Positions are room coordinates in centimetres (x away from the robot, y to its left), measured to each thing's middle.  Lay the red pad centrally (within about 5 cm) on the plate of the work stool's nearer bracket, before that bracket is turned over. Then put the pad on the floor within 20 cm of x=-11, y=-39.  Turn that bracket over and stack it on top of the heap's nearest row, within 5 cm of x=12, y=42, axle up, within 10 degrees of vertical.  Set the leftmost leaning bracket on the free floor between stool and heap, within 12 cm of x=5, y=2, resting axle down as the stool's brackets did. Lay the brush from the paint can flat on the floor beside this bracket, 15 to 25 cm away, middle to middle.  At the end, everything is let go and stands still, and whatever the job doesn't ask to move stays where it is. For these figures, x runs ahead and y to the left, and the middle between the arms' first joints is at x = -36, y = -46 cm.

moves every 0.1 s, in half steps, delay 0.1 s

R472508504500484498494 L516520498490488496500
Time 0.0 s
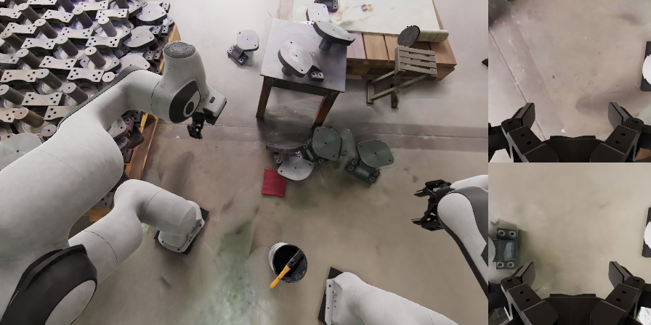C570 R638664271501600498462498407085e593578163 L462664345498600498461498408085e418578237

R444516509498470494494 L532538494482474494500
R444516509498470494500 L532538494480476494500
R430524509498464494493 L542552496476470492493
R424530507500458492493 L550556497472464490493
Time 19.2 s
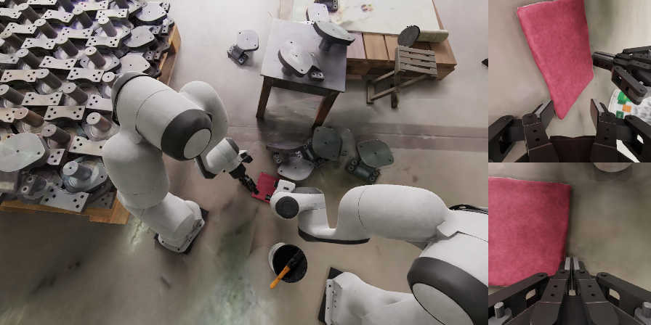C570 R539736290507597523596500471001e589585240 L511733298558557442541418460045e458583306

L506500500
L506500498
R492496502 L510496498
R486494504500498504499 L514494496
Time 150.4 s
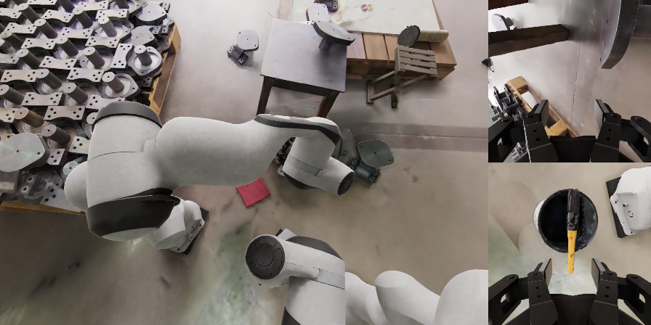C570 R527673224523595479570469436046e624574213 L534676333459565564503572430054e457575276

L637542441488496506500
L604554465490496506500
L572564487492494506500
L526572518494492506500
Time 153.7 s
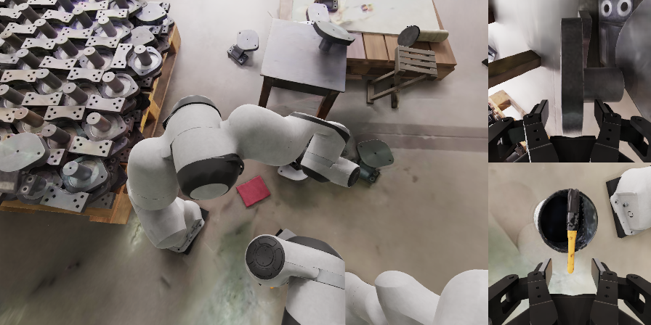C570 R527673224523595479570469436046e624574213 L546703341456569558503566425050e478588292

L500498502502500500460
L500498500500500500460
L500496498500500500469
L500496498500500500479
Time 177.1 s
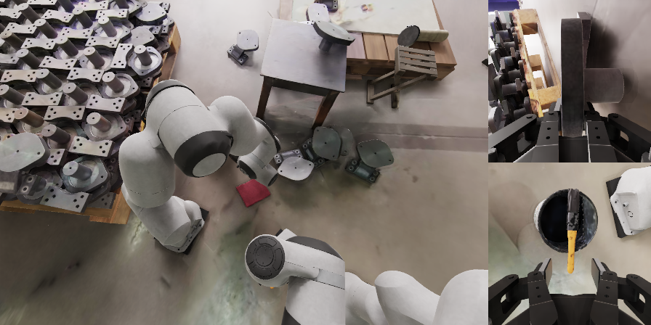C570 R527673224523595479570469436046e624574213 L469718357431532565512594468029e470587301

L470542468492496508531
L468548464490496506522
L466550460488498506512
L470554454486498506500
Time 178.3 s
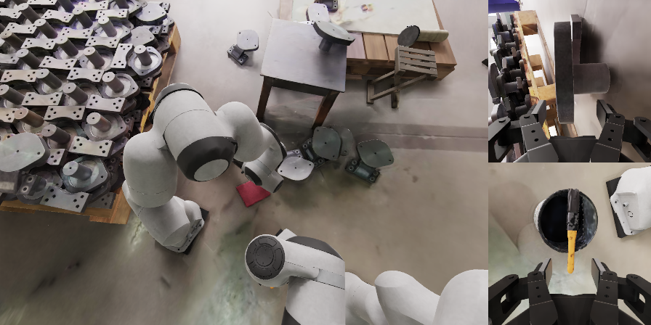C570 R527673224523595479570469436046e624574213 L475718349431531565511594467059e473588299

L483518450492494506500
L481518452492494506500
L481518452492496506500
L486518454492496506500
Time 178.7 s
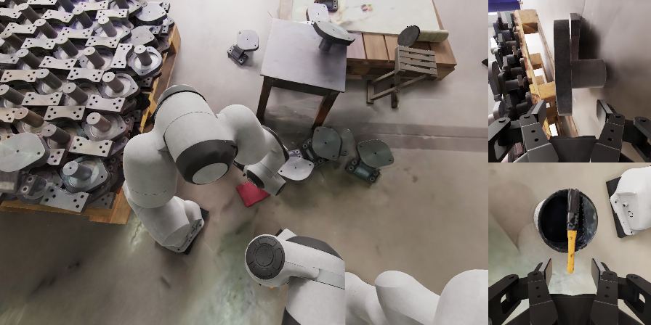C570 R527673224523595479570469436046e624574213 L476717347431531565511594467059e473587298

L488518454492496506500
L486518458492496506500
L484520462492496506500
L482522466492496506500
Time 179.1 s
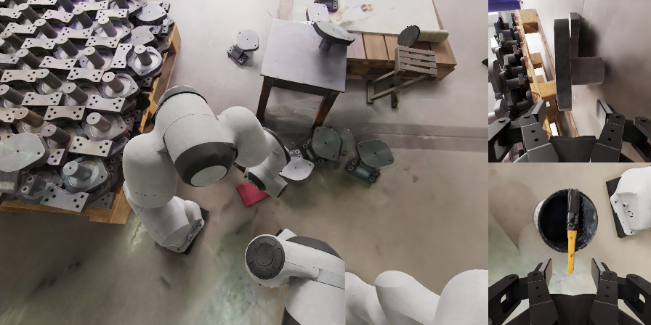C570 R527673224523595479570469436046e624574213 L478716345431531565511594467059e473587297

L480522468492496506500
L478524470492496506500
L500500500500500500500
L500500500
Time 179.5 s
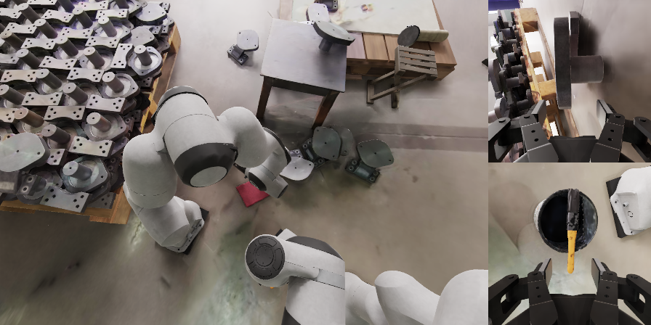C570 R527673224523595479570469436046e624574213 L477716344430531564512594467059e473587297

hold
hold
L498504500
L496506500
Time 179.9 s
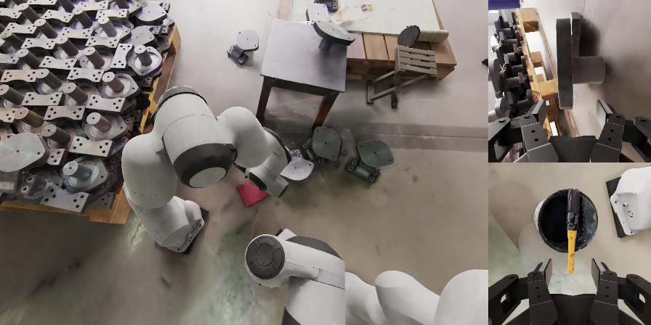C570 R527673224523595479570469436046e624574213 L478716344430531565512594467059e473587297

L496506500
L496506500
L496506500
L496506500
L496504500
L498504502
L500504502
L502504502
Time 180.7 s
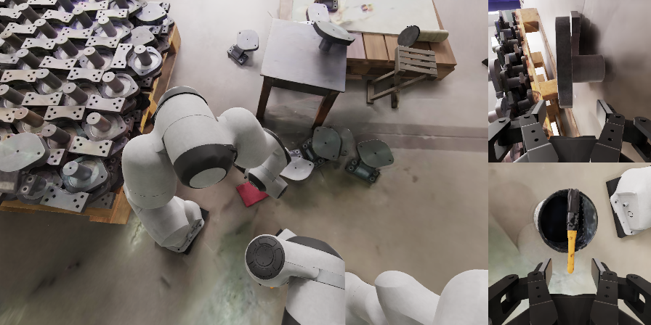C570 R527673224523595479570469436046e624574213 L477716344430531565511594467059e473587296

L502504500
L502504500
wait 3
R520520506506500506500 L504472498
R540538510510502512500 L506442496
R556552513514504516500 L508418494
R568564511516506520500 L498396498494498496500
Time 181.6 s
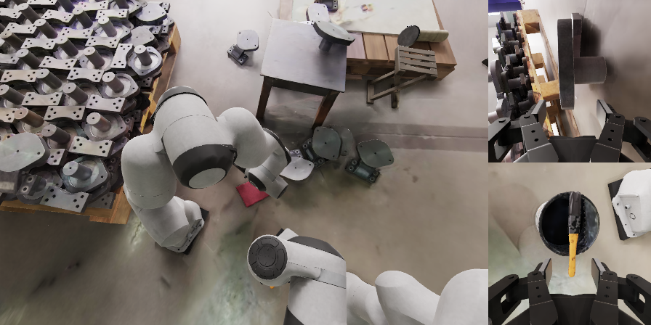C570 R530676226522596482571472435046e628575213 L479714345431531566512594468059e471585294

R572570507518508524500 L484382500490498494500
R564562503518508524500e624552501 L476390500490498494500
R550560495514506520500e598544505 L458402514484500486500
R534558488510504518500 L444416525478502480500
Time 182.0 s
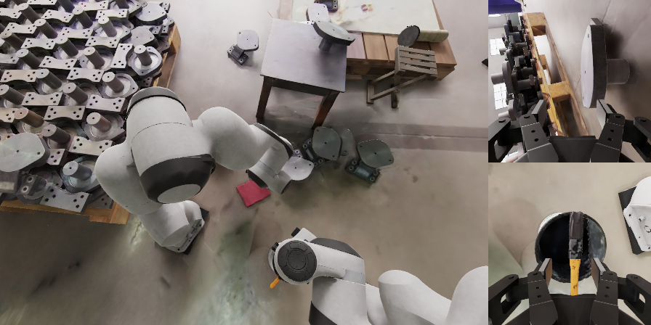C570 R540686229515598489571482432046e638578212 L479700347433534566514593466059e460577286

R520552488506504514500 L436432529476502480500
R512552490504504510500 L426434539474502476500
R508550492504504508500 L422438543472504474500
R506550494502504506500 L424442547472506472500
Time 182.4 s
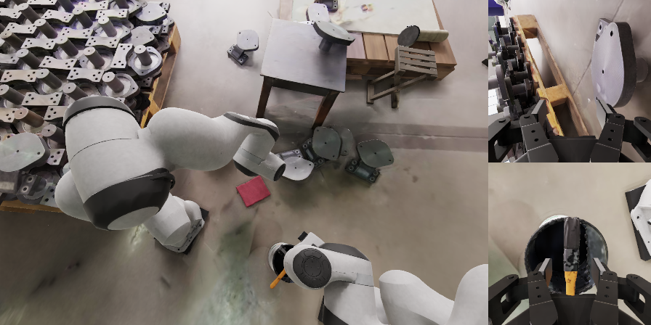C570 R542692227511599490571486431046e643580213 L473692354438549562523586455059e444572275

R504544498502504504500 L423442549472508472500
R504538500 L425442551474510472500
R502532502e494500510 L429444549476510472500
R500526502e496502512 L431444549476510472500
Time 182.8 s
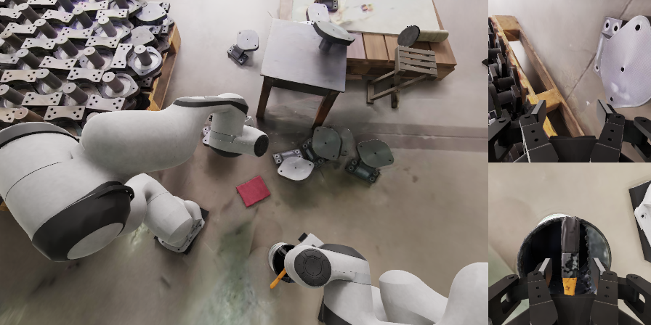C570 R543697226510599490571486431046e641580213 L463685363447565555534575443059e429571264

R500522500 L433446549476510472500
R498518496 L436450547474510472500
R496514494504502504491 L438450547472510470500
R496512494504502504491 L443448551472510470500
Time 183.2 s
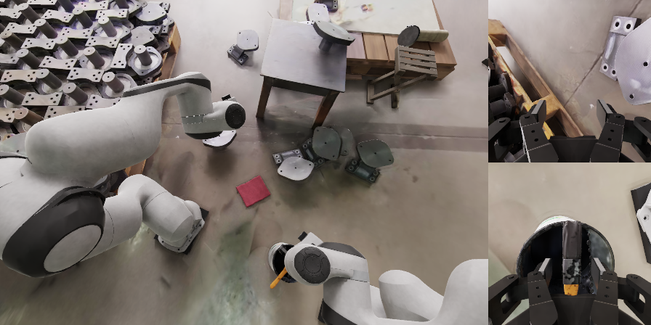C570 R543698227510599490571486431043e641580214 L453678372459577548540563433059e420572258

R496512494504502504494 L447446555474508470500
R496510494504502504484 L449444559476508470500
R496510494504502502484 L449446561476510470500
R498508494502502502487 L453448561476510470500
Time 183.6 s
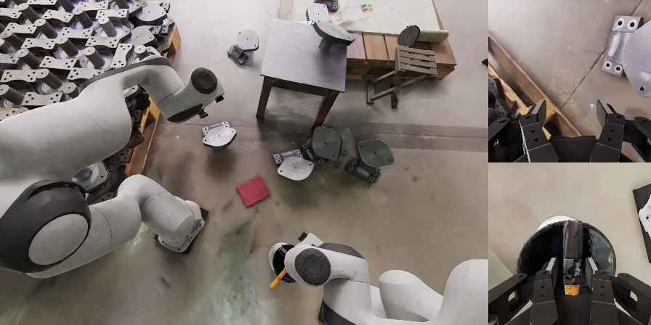C570 R543699227509599491571487430025e641580214 L444671380471588538546547425059e414573257

R498506496e506506514 L472460544482508478500
R500506496500500502483 L492474528490506486500
R500504496500500502483 L508488512494506494500
R500504496500500500478 L516496502494504496500
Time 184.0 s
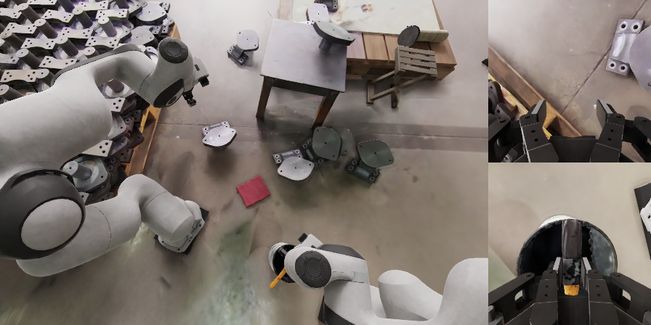C570 R543699227509599492571488430022e641580215 L438667385480592534548539422059e412573258

R502506496500500500478 L514498500494504498500
R502504496498500500478 L510494500496504498500
R502504496 L504492502
R502500496 L500494500
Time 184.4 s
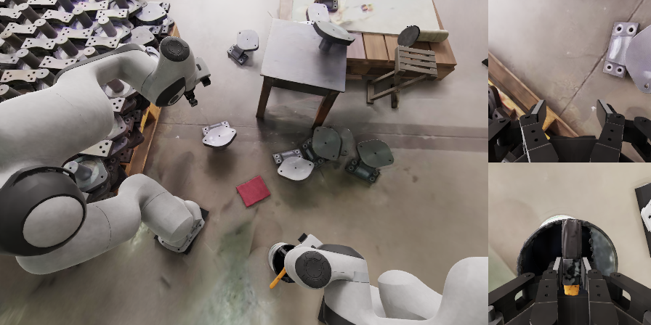C570 R543699227508599492571488430022e641581215 L440667386481593533547538420059e412573259

R502494496 L498496498
R502476496
R502462496
R502456496
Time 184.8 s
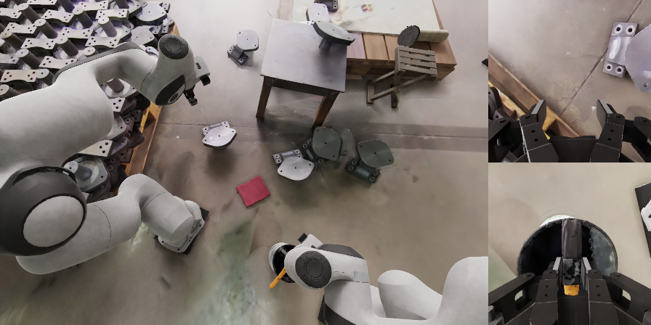C570 R543699227508599492571488430022e643581216 L440667386481593532547537420059e412573259

R502450498e542526510
R500450498e540526510
R500452498
R502456500
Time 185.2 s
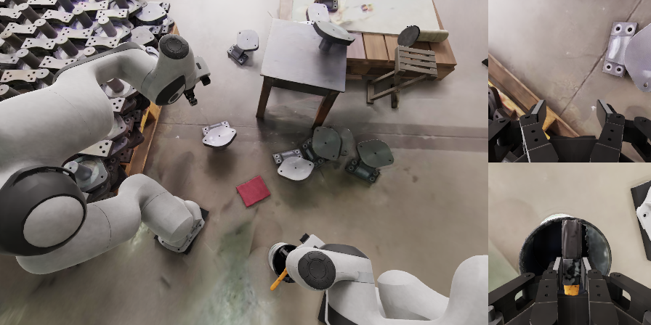C570 R542694226508599491571488430022e646584217 L440667386481593532547537420059e412573259

R502460502
R504462502
R504462500
R504464500
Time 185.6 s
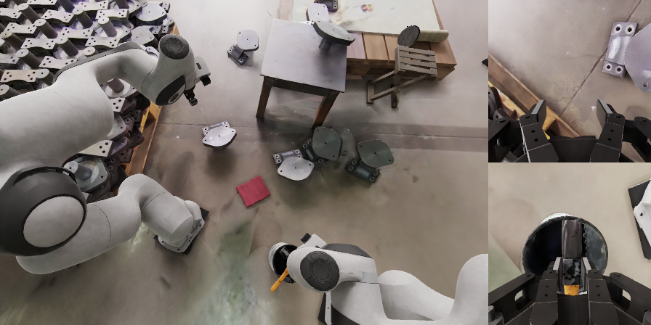C570 R542691226507599491571488430022e649585218 L440667386481593532547537420059e412573259

R502470498
R502476498
R502478498
R504480498
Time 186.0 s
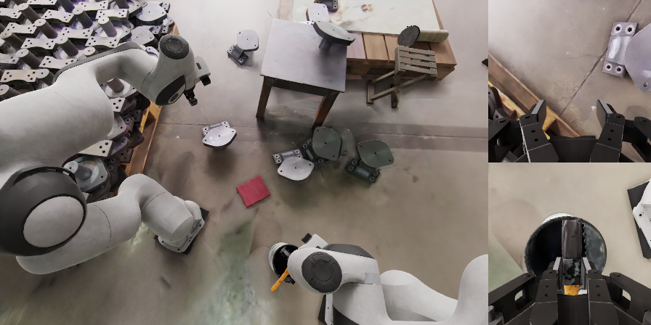C570 R542690227507599491571489430022e650586217 L440667386481593532547537420059e412573259

R504480498
R502482498
R500488498
R500494498
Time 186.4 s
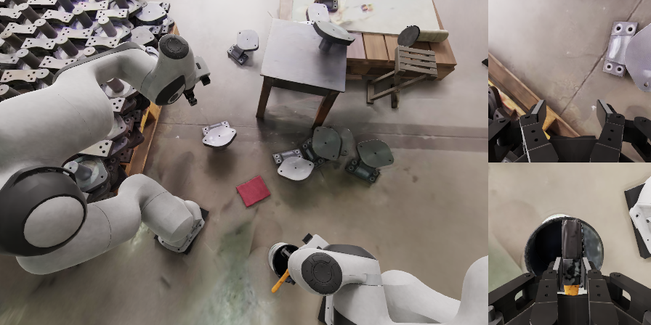C570 R543687226508599491571488430022e650586217 L440667386481593532547537420059e412573259

hold
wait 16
R494498530502494502490
R489494558502490502490
R483490588502484504490
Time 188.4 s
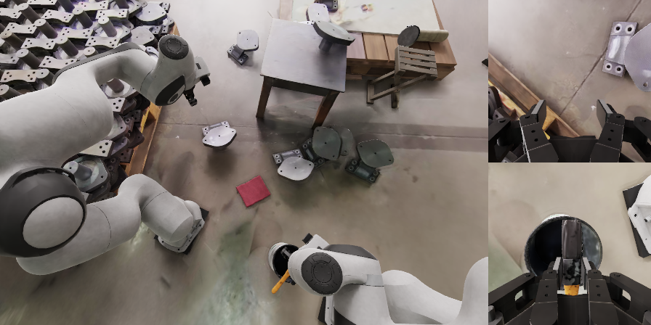C570 R543687227509599491571488431022e650586217 L440667385481593532547537420059e412573259

R483490586502486504490
R481490596504484504490
R479490600504482504490
R475490610506478504490
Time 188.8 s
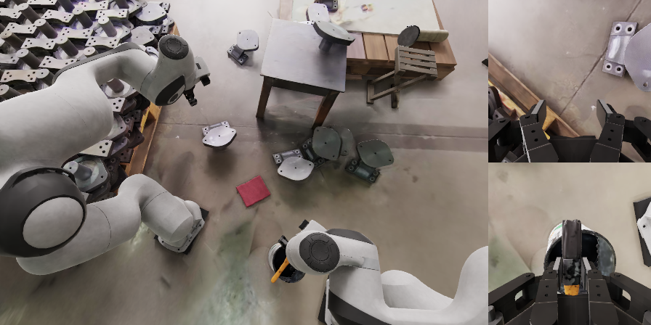C570 R541685238507599491576489436022e647585218 L440667385481593532547537420059e412573259

R477492592506482502490
R475494594506482502490
R471498596506482502490e452486531
R469500606506480502490e446486535
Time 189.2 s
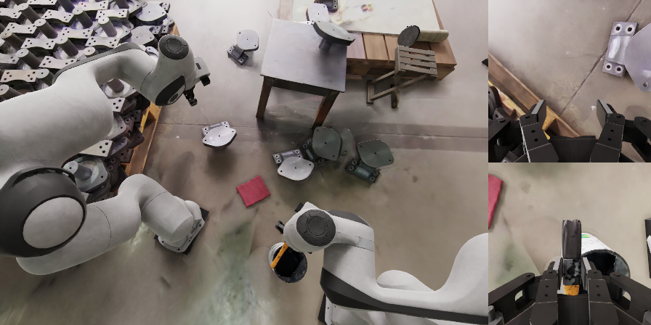C570 R539684250506600493580491441022e643583220 L440667385481593532547537420059e412573259

R475500588504484502490
R475504592504484502490
R475510596506484502490
R473514608506482502490
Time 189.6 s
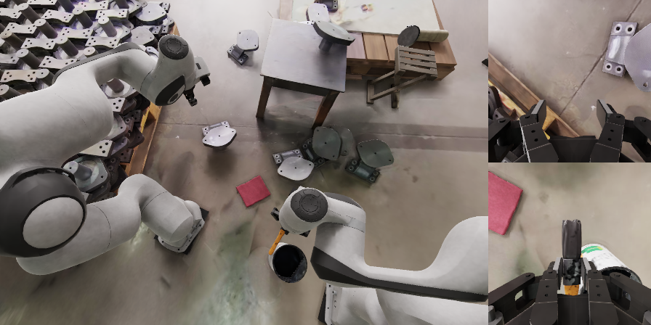C570 R536684261505600493584492446022e637581224 L440667385481593532547537420059e412573259

R479512590506486500490
R479516592508486500490
R477522594508486500490
R473528602506484502490
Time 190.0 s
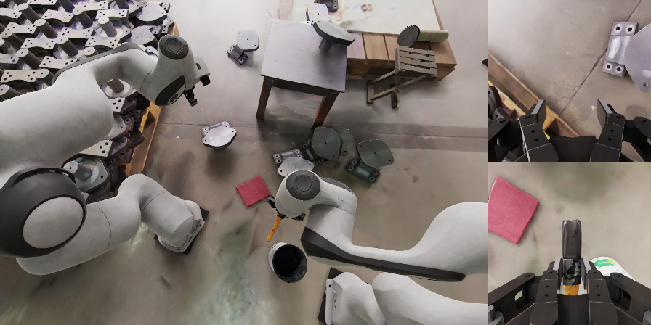C570 R533687272504600494587493451022e630580227 L440667385481593532547537420059e412573259

R479522586506488500490
R479522588504488500490
R477522592504488500490
R475528600504488502490
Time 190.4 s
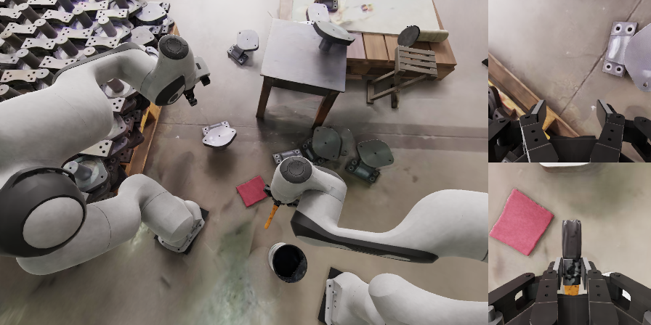C570 R531691284504600495589494455022e622580231 L440667385481593532547537420059e412573259

R481520584504490500490
R481520586504490502490
R479522588504488502490
R477528600504486502490
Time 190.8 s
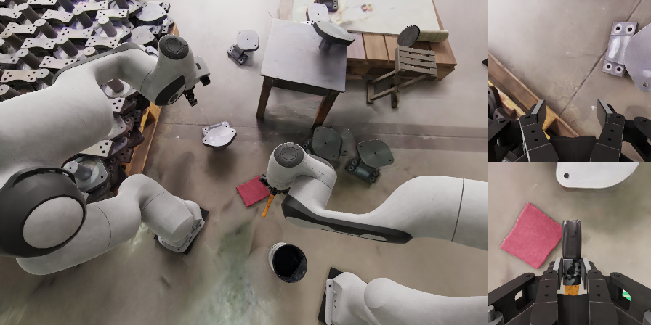C570 R529695295504600496591495458022e616582236 L440667385481593532547537420059e412573259

R481526582502488502490
R477532582500488504490
R477536584498486504490
R477542594498486504490e487564582
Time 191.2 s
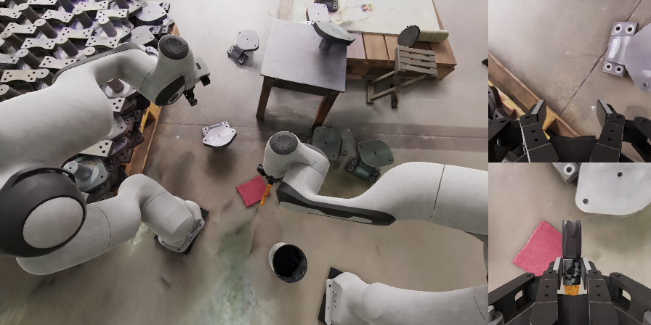C570 R526697307504600500592497462022e612586243 L440667385481593532547537420059e412573259

R481538578496488502490e487558570
R481542580496488502490
R481544584498486500490
R477546596498486500490
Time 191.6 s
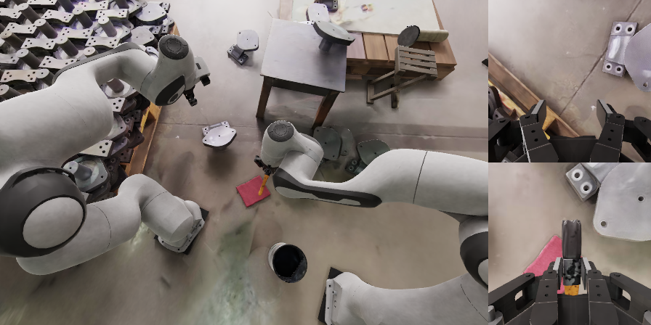C570 R524701317502600500594498466022e611592251 L440667385481593532547537420059e412573259

R481542580498488500490
R479546582498488500490
R479548588498486500490
R479552598498486500490
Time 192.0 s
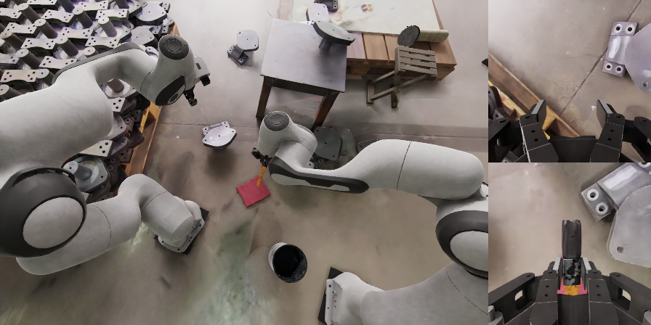C570 R522705328501600500595499470022e608599258 L440667385481593532547537420059e412573259

R483546582498488500490
R481552584498488500490
R481554588498488498490
R481552584498488498490
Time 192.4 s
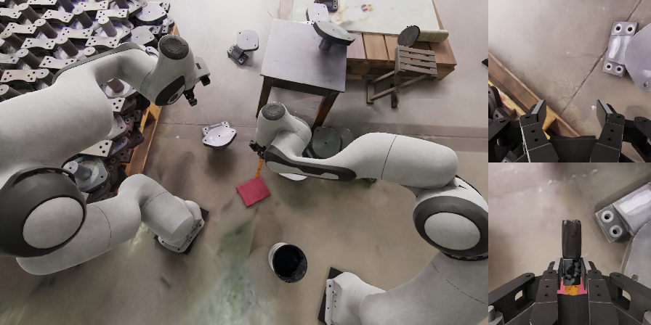C570 R519709339500600500597500474022e605607264 L440667385481593532547537420059e412573259

R481560588498488498490
R481570592500488498490
R481578596500488498490
R485568576500490498490
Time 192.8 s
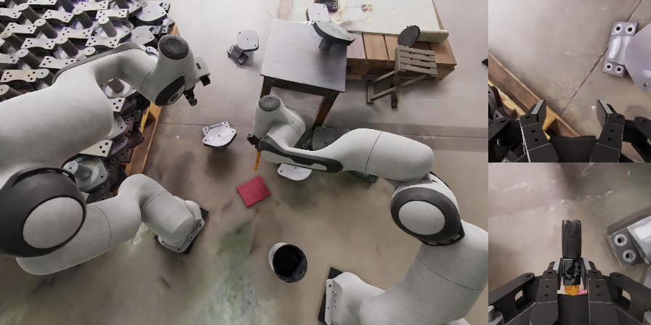C570 R517714350499600500598501478022e600617269 L440667385481593532547537420059e412573259

R487578568498492498490
R489588564500492498490
R491598568500492496490
R493588556500494496490e440592515
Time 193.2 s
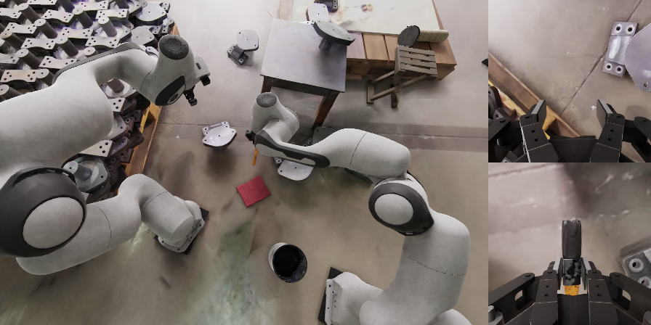C570 R515723358498600500598502480022e595627272 L440667385481593532547537420059e412573259

R494578542500496496490
R496566530
R496552520
R498544516
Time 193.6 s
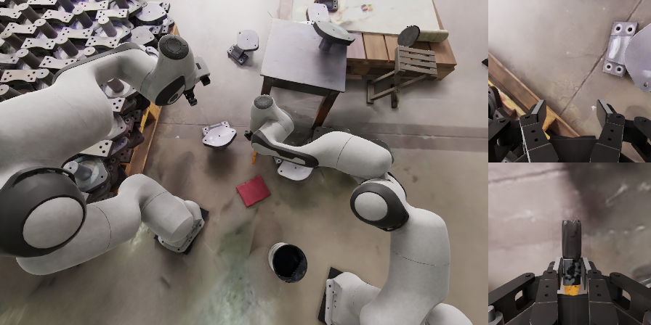C570 R514731361499600500598501481022e590635274 L440667385481593532547537420059e412573259

R500538514
R500536512
R500530510
R500526510
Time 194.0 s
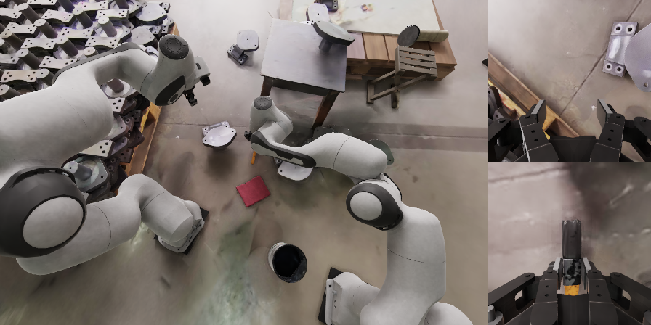C570 R514733362499600499598501480022e589637274 L440667385481593532547537420059e412573259

R500524510502494498514
R500524510
R500522510502496498520
R500522508502496498513
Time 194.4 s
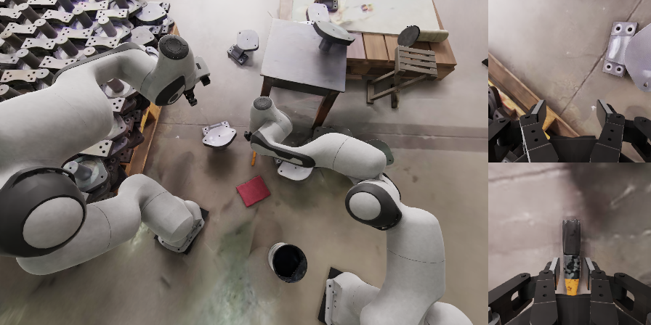C570 R514734362499600500598501482037e589638274 L440667385481593532547537420059e412573259

R500516506502498498510
R498510506502498500505
R500502506
R502498504
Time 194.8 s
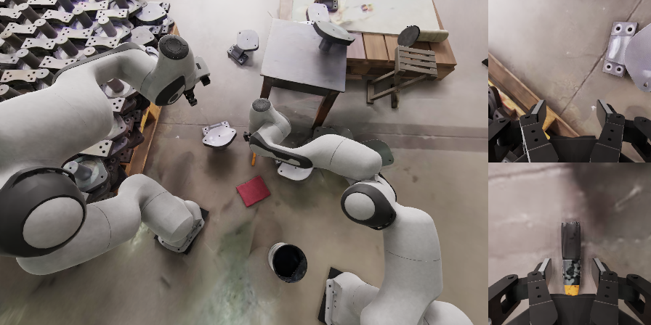C570 R514737363500600500599500483047e587639274 L440667385481593532547537420059e412573259

R502482502
R502468500
R502436494
R504404486
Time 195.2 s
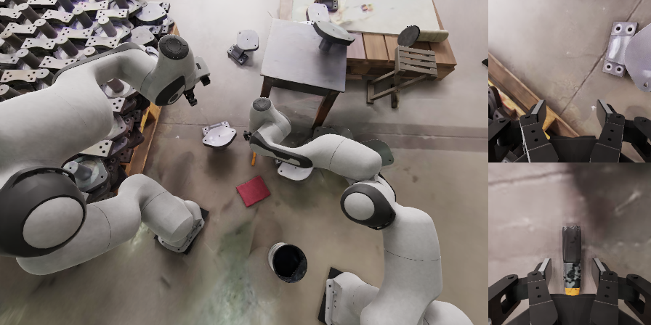C570 R514735364499600501598501483047e587638274 L440667385481593532547537420059e412573259

R506368470
R514344454
R521340428492500496500
R531346408492502496500
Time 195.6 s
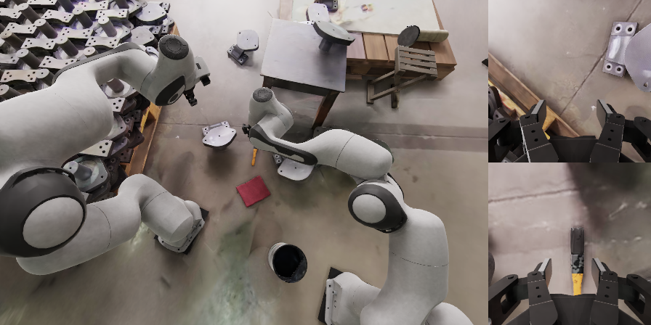C570 R512716365497600504599503484047e590629272 L440667385481593532547537420059e412573259

R539366382492502494500
R539414394492504494500e557374449
R545428378492504492500e559372437
R549434361494504492500
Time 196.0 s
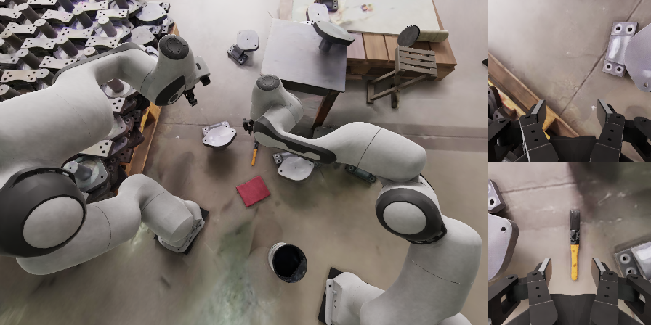C570 R513698356496600502599504485047e596614267 L440667385481593532547537420059e412573259

R552428343496506492500
R549446369498506492500
R547470401498506492500
R541496434498506492500
